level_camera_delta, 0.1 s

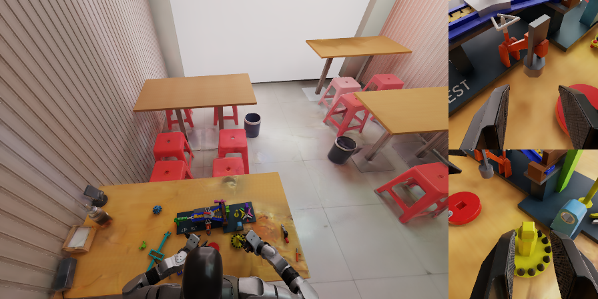R 55 987 304, -68 48 56, 63 -1 77, 27. L -141 1020 313, 51 50 70, 81 0 -58, 41. Camera 1085, -2 74 67, 100 3 0

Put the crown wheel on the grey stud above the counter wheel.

R488519507496500499499 L500500500500500500499
